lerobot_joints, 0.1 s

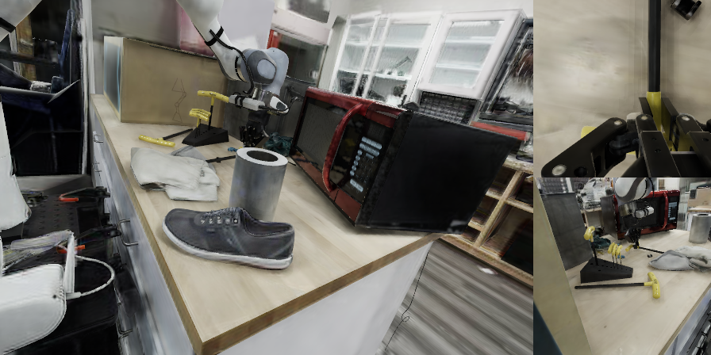R joints 8 36 -4 -89 0 113 -5, 643 53 32, -21 -6 -98, -15 99 -3, 16. Camera 139 -658 297, 61 71 -36, 79 -58 19
{"j1.pos": 8.3, "j2.pos": 35.9, "j3.pos": -3.6, "j4.pos": -89.1, "j5.pos": -0.3, "j6.pos": 113.0, "j7.pos": -4.6, "grip.pos": 18}

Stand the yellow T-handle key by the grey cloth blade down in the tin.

{"j1.pos": 12.1, "j2.pos": 22.4, "j3.pos": -7.2, "j4.pos": -101.9, "j5.pos": -6.4, "j6.pos": 118.9, "j7.pos": 5.9, "grip.pos": 0}
